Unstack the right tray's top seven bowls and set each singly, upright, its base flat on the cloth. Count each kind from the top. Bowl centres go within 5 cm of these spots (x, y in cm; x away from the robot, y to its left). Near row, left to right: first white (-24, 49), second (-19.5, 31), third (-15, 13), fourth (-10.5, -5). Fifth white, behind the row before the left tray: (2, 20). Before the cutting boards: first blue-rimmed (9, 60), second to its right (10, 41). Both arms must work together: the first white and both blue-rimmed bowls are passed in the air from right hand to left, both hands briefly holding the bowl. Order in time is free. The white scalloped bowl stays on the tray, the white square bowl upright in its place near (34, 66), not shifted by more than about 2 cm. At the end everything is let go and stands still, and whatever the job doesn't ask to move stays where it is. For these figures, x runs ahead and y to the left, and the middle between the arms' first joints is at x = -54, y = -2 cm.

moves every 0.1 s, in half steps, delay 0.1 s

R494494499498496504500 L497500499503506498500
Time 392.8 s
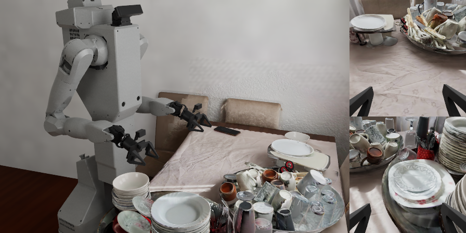C520 R474688611577535447443499418090e345680704 L545691713578534447444499417090e410681799

R489490505494490509500 L494500499507510496500
R479482501488484515500 L489498498513518491500
R472472497485480517500 L486496497517522489500
R466468498482476524500 L483498496520528487492
R462464496480472527500 L483494496522532486492
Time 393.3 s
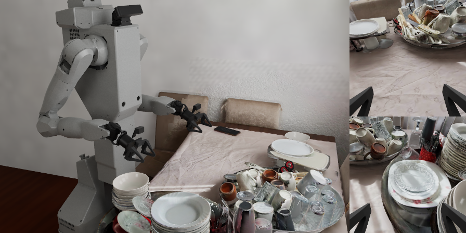C520 R470683610580540454456486411090e336678692 L543691712572536440433513427086e418679809

R459458495478468528500 L481494496525536484492
R455458493476466530500e414442380 L482492497527536483500
R451460494474464533500e411428372 L481494496527536483493
R449460495473462536500e410414367 L481494496525536484495
R444462491472460537493e411398365 L481494496525536484493
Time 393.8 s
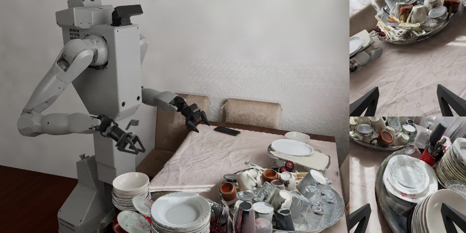C520 R461674607580549465480466408090e321667670 L539690711557542429418537456072e434673828

R440462488470458538493e413384364 L481494496527536483500
R436468486469456541491e417374370 L482492495524536482494
R434470485469452544495e423370380 L484490494524536482500
R432474482467450545489e433372396 L482492495527536483494
R432480482469452544492e444384417 L482490495525536484500
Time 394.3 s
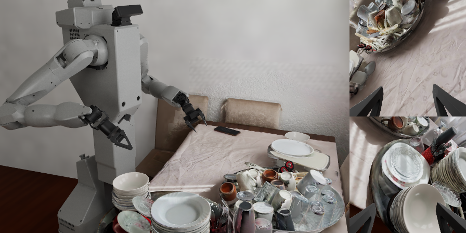C520 R450667602575562474513449415073e308650651 L535689710541552425417555493062e454663842

R433490481469454541486e456404443 L484488494524536482493
R439500482475460535491e470432467 L485490495524536482495
R444508483482468531484 L482490495525536484493
R446514482483470530489 L485490495525534484500
R444518476481470529482e489482502 L487488494524534482494
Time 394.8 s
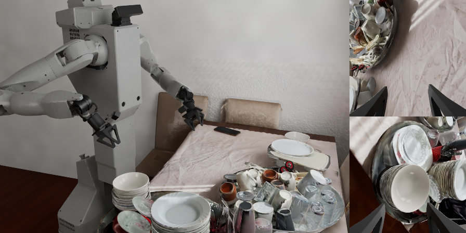C520 R436663596562577482555442440047e300633640 L530688709525564428430564532050e475652848

R446516471479470530488e496502512 L487488494524536482500
R456522471482474524484 L487488494524536482493
R464528470483476522491 L488486493524534482500
R484546475489482519492e513516494 L487484491524534482494
R501560480493486514500e526540495 L487484491523534483500
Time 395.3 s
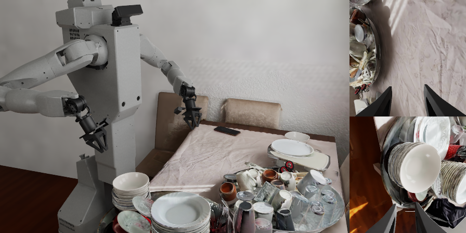C520 R426668588548586480578449464023e300630638 L526688708514577438454560565040e491644847

R516552485498494504500e530556507 L491482489520532483494
R514536489 L492484491519530485500
R506514494 L489486490514524489500
R499510503e518550531 L494488490511520491500
R497508507e521562541 L493492493507514493500
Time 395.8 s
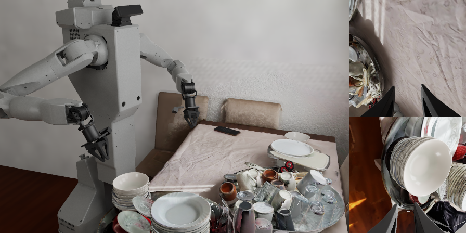C520 R428675585546587480580450467021e304637638 L524685707511585449479552582033e500642842

R503506505 L490496495507510496500
R502504503 L493496497503506498500
R499506506e505512511 L492496495
R497508507e503512512 L492498495
R499508506 L493500497
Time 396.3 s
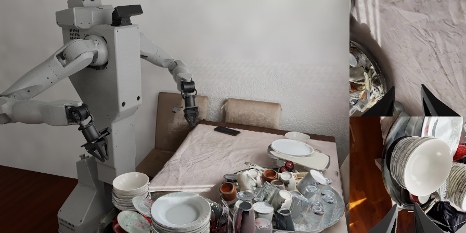C520 R429674585547586480579449466021e307644642 L524685707511587451484550585033e502642841

R497510507 L492500498
R497510507 L492500498
R498510508 L492500498
R498510508 L493500497
R497510507 L493500497
R497508507 L493500497
R497510507 L493500497
R497510507 L493500497
R499508506 L494500499
R497508507 L494500499
R497508507
R497510507
R498510508
R497510507
R497508507
R497508507
R497510507
R497510507
R497508507
R497510507
R497510507
R499508506
R499506506
R499506506
R507524500
R515540498501498497500
R525562491501498494500e523536514
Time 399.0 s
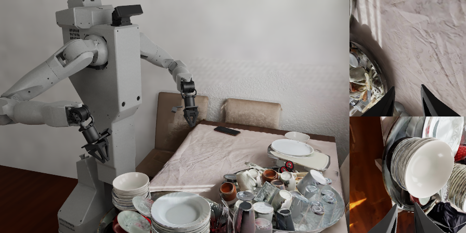C520 R430677585547586481579449467021e308646643 L524685707511587451484550585033e502642841

R528570484501500494500e529542515
R532570487501502494500
R530562488
R522542490
R516528492
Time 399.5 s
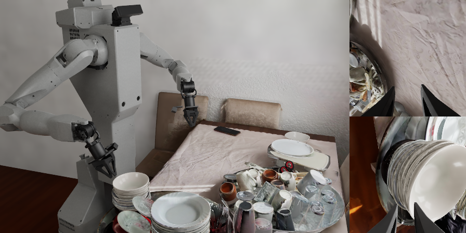C520 R437694583550585482578447466021e313652643 L524685707511587451484550585033e502642841

R508512495
R501508494
R499506503
R499506503
R499506503
R499506503
R498506504
R498506504
R498506501
R498504501
R498504501
R499504503
R499504503
R499504503
R498504501
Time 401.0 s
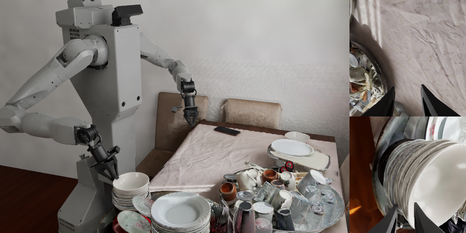C520 R438695581550584481578446467021e315653642 L524685707511587451484550585033e502642841

R498504501
R503502501500500500494
R506502498500500500494
R506502498500500500483
R502500496499500498486
R503498498499500498494
R504498500499500498495
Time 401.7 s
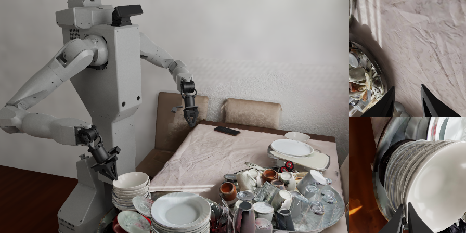C520 R438695581549585482578447466007e315653641 L524685707511587451484550585033e502642841

R504498500499500498495
R506480498
R506464498
R507448500
R513428499
R519420497495498492495
R523422495494498490495
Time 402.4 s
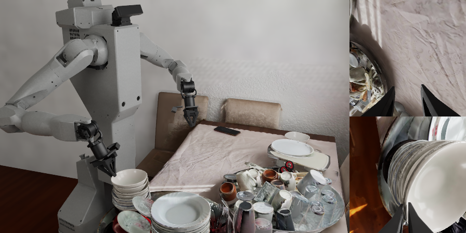C520 R437688582546587483580451465007e316652640 L524685707510587451484550585033e502642841

R519440497496498493495
R517452496496500493495
R516464495496500493495
R514472496496500493495
R514476496497498492495
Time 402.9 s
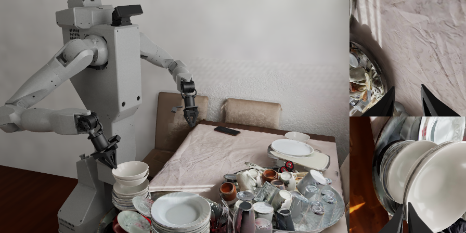C520 R438682582546587483580451465007e316651637 L524685707510587451484550585033e502642841

R514476496497498492495
R514476496496498493495
R513478494496500493495
R513478494496500493495
R513478494496498493495
R510494494496498493495
R510510494496500493495
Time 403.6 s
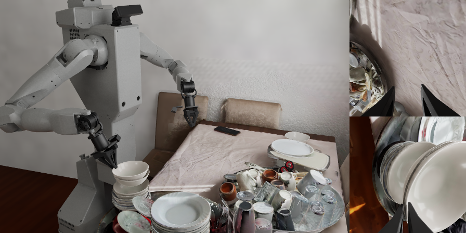C520 R438682582547587483579450465007e316651638 L524685707510587451484550585033e502642841

R508528495496500493495
R505536497497498495495
R504536495496498493495
R506532494496500493495
R508520495497500492495
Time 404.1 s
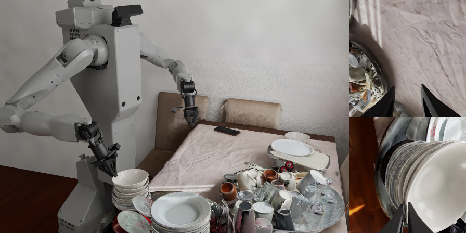C520 R438694582547586483579450466007e315652640 L524685707510587451484550585033e502642841

R510510496498500494495
R506504498498500497515
R506498498498500497515
R506496498498500497512
hold
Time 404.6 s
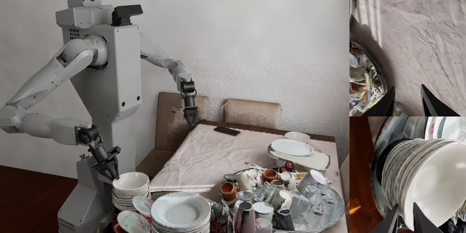C520 R439695580550584481578446467020e315653641 L524685707510587451484550585033e502642841

hold
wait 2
R492488505
R484476508
R476464511
R472468516
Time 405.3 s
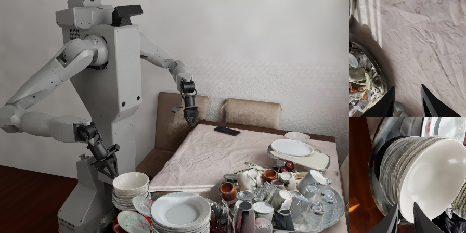C520 R437690580551584479577445467020e314652642 L524685707510587451484550585033e502642841

R479476516
R484484512
R491494508
R497500507
R500502504
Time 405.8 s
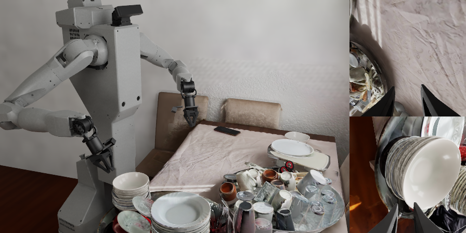C520 R434685582550584480577446467020e312651644 L524685707510587451484550585033e502642841

hold
R505514504
R512528504
R519538500
R520540490
R517528486
R512518490
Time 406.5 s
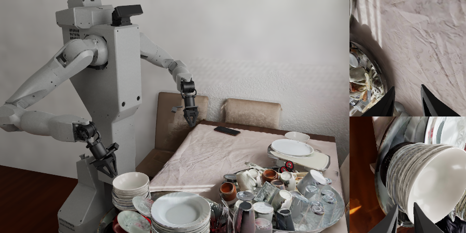C520 R438693583551584481577446467020e313653644 L524685707510587451484550585033e502642841

R506506491
R501502494
R500502496
R500502496
hold
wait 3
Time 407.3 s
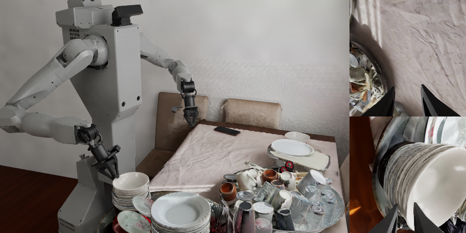C520 R439694582551584481577446467020e315654643 L524685707510587451484550585033e502642841

hold
hold
R502500499500500500494
R503500498500500500494
R502500499500500500483
R500498500500500500487
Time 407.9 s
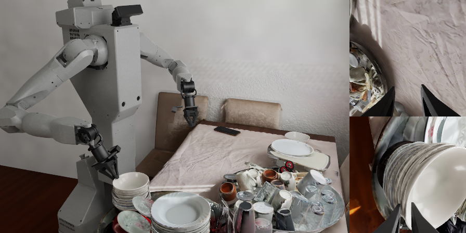C520 R439694582551584480577446467005e315654642 L524685707510587451484550585033e502642841

hold
hold
hold
hold
R502484503
R504468502
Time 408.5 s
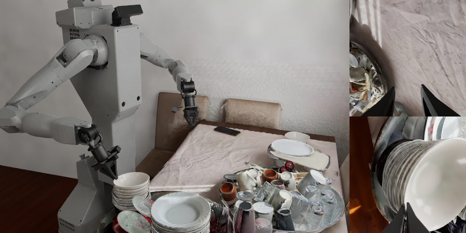C520 R439694581550584480577446466003e315653642 L524685707510587451484550585033e502642841

R506450506
R512432504
R514428500498498494498
R513432494497500495498
R511450495
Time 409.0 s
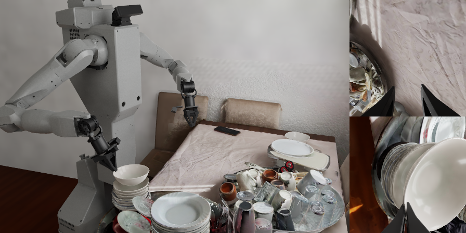C520 R438683583549586482579448466003e315652639 L524685707510587451484550585033e502642841

R512462500
R511474498
R508482497
R507486496
R507488496
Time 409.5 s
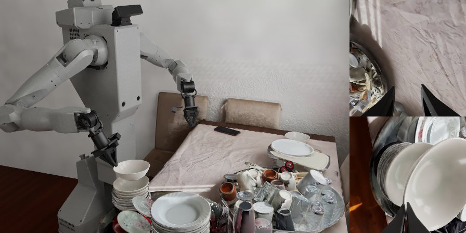C520 R439680583549586482579448467003e316651638 L524685707510587451484550585033e502642841

R507486496
R507486496
R507486496
R507486496
R507486496
R506490498
R504494500
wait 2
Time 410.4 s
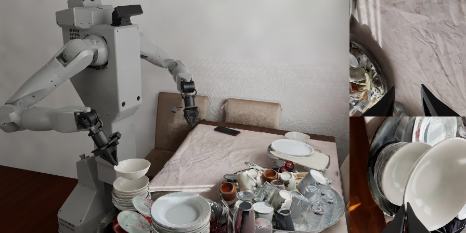C520 R440679583550585482578447467003e316651636 L524685707510587451484550585033e502642841

hold
R514498515500494500498
R528498529500488500499
R548498553500478500498
R559498567501472502498
R575498580499464503499
R580494577498464501498
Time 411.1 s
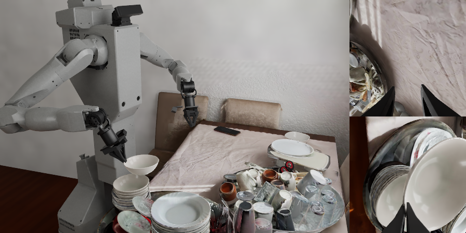C520 R451680596550586492584449481003e320650630 L524685707510587451484550585033e502642841

R556490547497476499499
R548492538497480499498e537494457
R540502536498482501498e534496464
R547508548499476503499
R545504540499480503498
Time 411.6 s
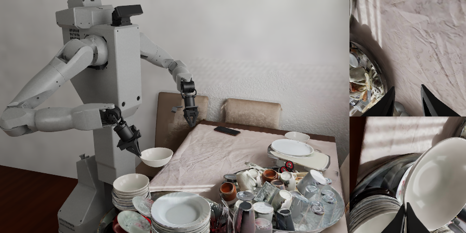C520 R464681610550587503587450499003e330650620 L524685707510587451484550585033e502642841

R553504542500478500498
R549504540499480498499
R552510545500478500498
R547510544501480502498
R557508549500478500499
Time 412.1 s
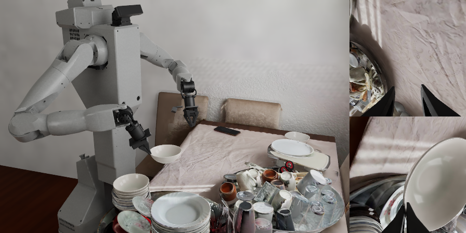C520 R474685622546588513587452515003e342655616 L524685707510587451484550585033e502642841

R551504543499480498498
R561508554502476499499
R547508544501482502499
R562508556500478500499
R546506546500480500499
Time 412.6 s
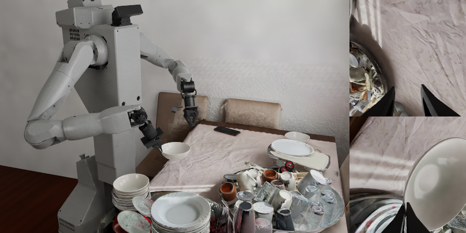C520 R486687634542589520583454531003e358662617 L524685707510587451484550585033e502642841

R564508559502474499499
R545506545502482499499
R565510561503476501499
R580516584503464501499
R592520596502460503499
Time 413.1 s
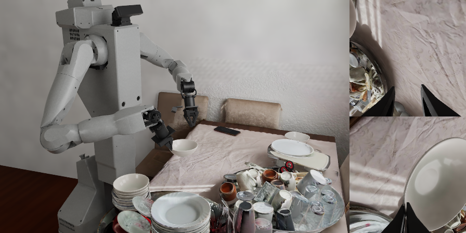C520 R499692647534590529575456549003e375668620 L524685707510587451484550585033e502642841

R593512597504464500499
R574504579504470500499e600504512
R561506558503476501498e582492502
R544502539500482500498
R533502522500488500498
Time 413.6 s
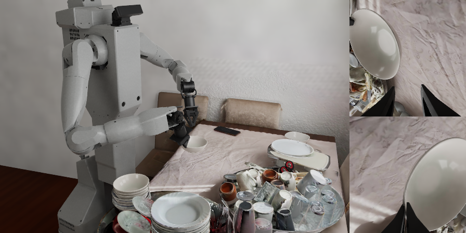C520 R515696664524589538562456565003e396671623 L524685707510587451484550585033e502642841

R516500521500494500498
R504502517e510496496
R499502510e503496493
R500500504
hold
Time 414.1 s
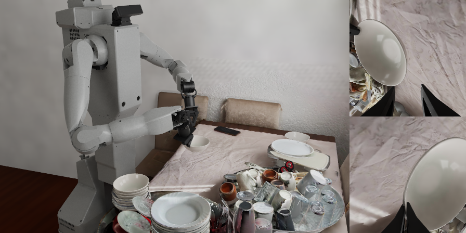C520 R517696667523589539560456566003e401670623 L524685707510587451484550585033e502643840

hold
R500498504
hold
L499512491
L498522482499500503500
L493536471499500506495
L499542465498500504495
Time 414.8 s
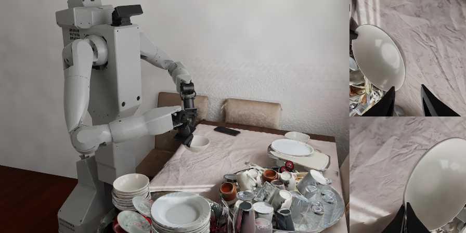C520 R517696667523589539560456566003e400670623 L522689704508587451483550585031e501646838

L503540467498500501492
L505538471500500500495
L506526480500498500495
L505516485
L505508492500500500478
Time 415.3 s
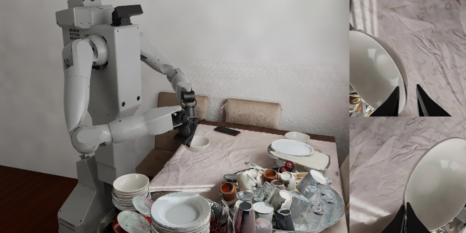C520 R517696667523589539560456566003e401670623 L522697698507587451483550585021e499653832

L504504495500500500480
L504502500500500500493
hold
hold
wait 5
R500500500500498500518
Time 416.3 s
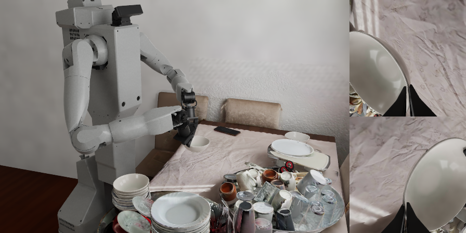C520 R517696667523589539561456566003e401670623 L522697697507586450483550585004e499654831

R500500500500498500518
R502502499500500500514
R498508497 L494492494
R494512499 L500488493
R494512499 L501492494
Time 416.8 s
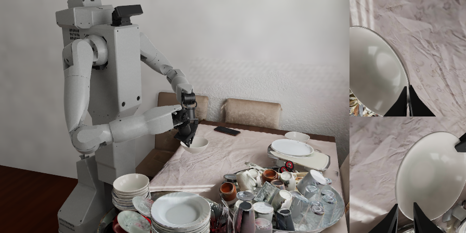C520 R518694667524588540559454566020e401669623 L522699699507587452482549586003e499654832

R494512499 L502494496
R489494490 L502494496
R486474483 L502494496
R469456463500508500500 L504494514499494498498
R455452441497516499500e446466445 L508496531499486498498
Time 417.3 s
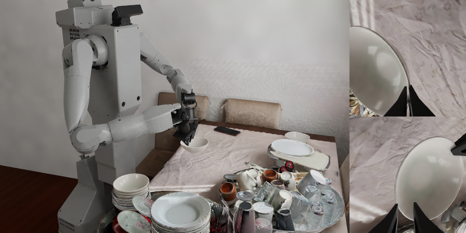C520 R516689666525588541560453565020e396668620 L522699698508587451482550585003e498652834

R422474419497528499500e399462439 L508504561500478500498
R401494404494538499500 L507514581503474501498
R389508407496540500500e347466465 L502518589503472501498
R410514437498528504500e383472477 L498516570503480501498
R414512439498528504500e387464480 L499512565503480501498
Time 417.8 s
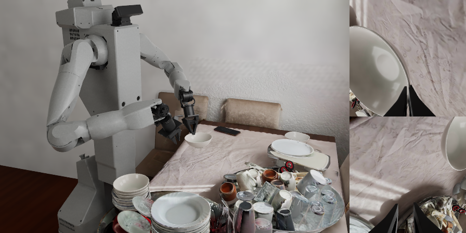C520 R497684647536588532574453548020e376660610 L525700714519586453465550579003e494643846

R440508455498520501500 L502508558503480501498
R434504452497522499500 L501510561503480501498
R444506457498520501500 L502510563503480501498
R429510453499522503500 L502510565503480501498
R441508457499520503500 L499512562503482501498
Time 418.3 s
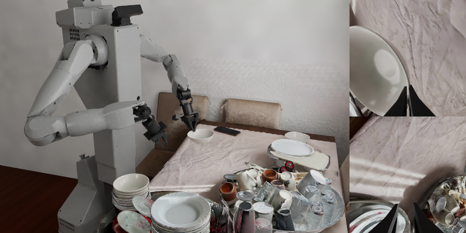C520 R485682636544587524580450533020e356652607 L527700728527586457451550571003e491632855

R462508474498510504500 L496512543503488501498
R456512471498512504500 L495512541503488501498
R456502469500518500500 L499506543500486500498
R456510476498512504500 L504504543502488499498
R456512471499512506500 L501516580504476502498
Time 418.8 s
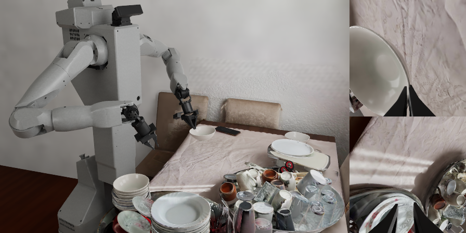C520 R475682627546587516584451524020e342641604 L528701738532586461443550565003e490623861

R456502464500518500500 L498512560503480501498
R440506458499520503500 L504512592502468499498e455450538
R436512460499518506500 L498514579503474501498e452470533
R451512475500512504500 L496514564504480502498e451486527
R457514478500510504500 L500516597503466501498e395502541
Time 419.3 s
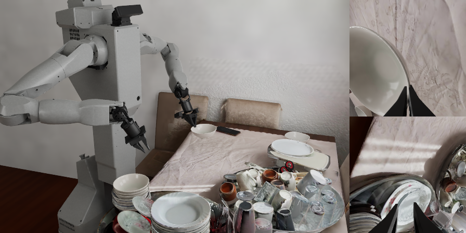C520 R466680619550586510585449512020e332627602 L530702748537586466436550558003e484617865

R460512478499512503500e469448496 L498516579501472502498e395516532
R462510477498512504500e471446495 L493516564501480502498e401528523
R464510485500510504500 L491514541502488503498e419532514
R465512489500508504500 L494514565501476502498
R471512488499508503500 L502506548500482500498
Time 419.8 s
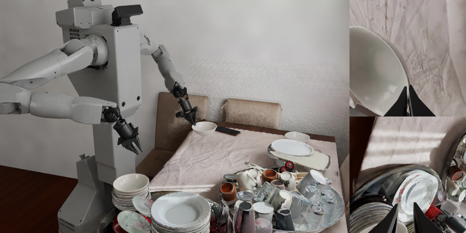C520 R460679613552585505585448504020e325616601 L529704759539587471427549548003e468622869

R469514489502508503500e475490513 L508502535501488497498e418538498
R467514490502508503500e472506523 L490510514e432546491
R465512487502510503500
R428512461502524503500 L513502546498480497498
R396510431503536501500 L516512596501464497498e361546480
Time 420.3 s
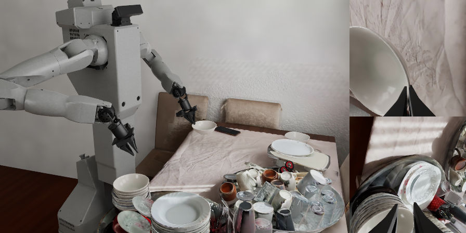C520 R455678608553585500585447498020e319616606 L531704765543587474425550543003e451629868

R368508404502550499500e385616692 L513526632502452499498e312568459
R350516387502558499500e392628714 L500562638500450504498e315578440
R338518369501564497500e406630724 L506582643501448502498e325582427
R362540373501560497500e437628695 L511598628502454499498e351586420
R388564377500554500500e465624665 L504616607501462502498e377588415
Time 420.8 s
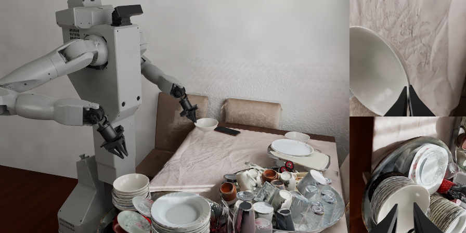C520 R445677597555583491582445483020e309629623 L534711783548586486417551525003e431638862

R412574400501544502500e487616636 L498612575499472503498e403582419
R439574423501534502500e505600604 L496596545498480501498e430572428
R464552452502522499500e514582577 L495568518498490501498e453554442
R483532477503512501500e515556550 L498534501
R495512496 L502508496
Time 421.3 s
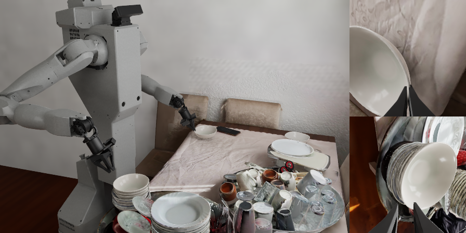C520 R433688584551584481577446466020e307643640 L533728793549586491415550513003e416650850

L498506501e495508492
L497506502e495506492
L497506502
L497506502
L498506504
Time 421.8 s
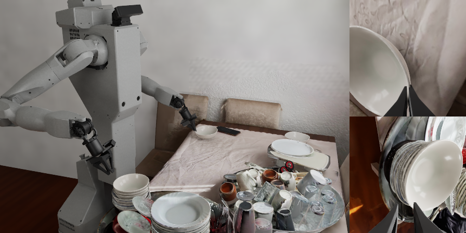C520 R433689584551584481577446466020e309646642 L534728792550586491415550514003e415652849

L498506504
L498504501
hold
L497502499
L496502500
L497502502
L497504502
L497504502
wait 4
R507512500 L498502501500500500518
R516524499 L498502501500500500518
R525534498 L489486502500500500515e473510480
R523536488e524524497 L481472503e457508473
R519526485e521522499 L482450497497502499500
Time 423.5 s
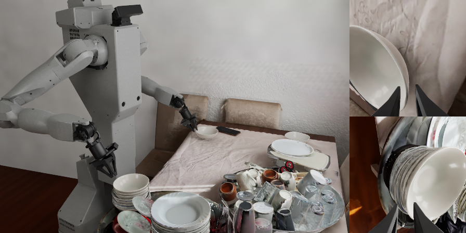C520 R437694584550585482578447468020e311648640 L533725794551586492416551515020e414652848

R516516488 L486438490497506499500
R507510496 L525426484498518494500e502504496
R502504499 L558424472496528490500e529524489
L583420463494530487500
L586418459494532487500
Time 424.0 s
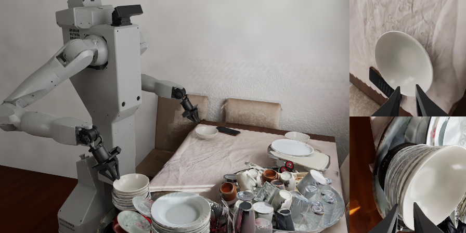C520 R439696583551584481578446468020e313650640 L540709789552583481421556527020e414654846

L582422464496530486500e571526500
L573430470497528488500e562534486
L557448473495520492500
L544462479497516495500
L531472489500512496500e532516491
